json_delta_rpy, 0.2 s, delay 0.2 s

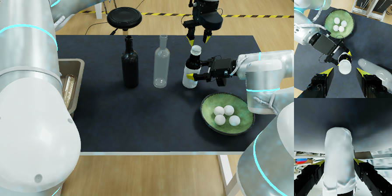R 820 -183 75, 31 85 -41, -94 35 1, 64. L 818 -193 225, 0 -1 -100, -33 94 -1, 55. Camera 44 17 789, 66 -2 -75, -1 -100 1

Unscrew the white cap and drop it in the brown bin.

{"right": {"position": {"x": 0.0, "y": 0.3, "z": -0.3}, "grip": 0.29}, "left": {"position": {"x": 0.1, "y": 0.5, "z": -3.5}, "grip": 0.66}}
